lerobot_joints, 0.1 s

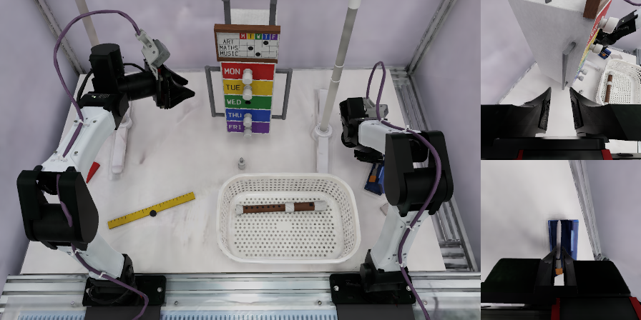R joints 4 108 63 -26 42 16, 359 -388 40, 28 -65 -71, -42 -75 51, 9. L joints -3 93 77 -5 58 18, 433 145 282, 46 -87 -20, -89 -47 0, 38. Camera -175 0 944, 51 2 -86, 0 -100 -2
{"right_j1.pos": 4.0, "right_j2.pos": 107.9, "right_j3.pos": 62.9, "right_j4.pos": -25.7, "right_j5.pos": 41.6, "right_j6.pos": 16.1, "right_grip.pos": 10, "left_j1.pos": -3.2, "left_j2.pos": 93.4, "left_j3.pos": 77.3, "left_j4.pos": -4.7, "left_j5.pos": 57.7, "left_j6.pos": 17.9, "left_grip.pos": 43}

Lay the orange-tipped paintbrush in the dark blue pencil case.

{"right_j1.pos": 2.9, "right_j2.pos": 108.4, "right_j3.pos": 59.9, "right_j4.pos": -23.0, "right_j5.pos": 39.9, "right_j6.pos": 13.8, "right_grip.pos": 0, "left_j1.pos": -3.2, "left_j2.pos": 93.4, "left_j3.pos": 77.3, "left_j4.pos": -4.7, "left_j5.pos": 57.7, "left_j6.pos": 17.9, "left_grip.pos": 43}
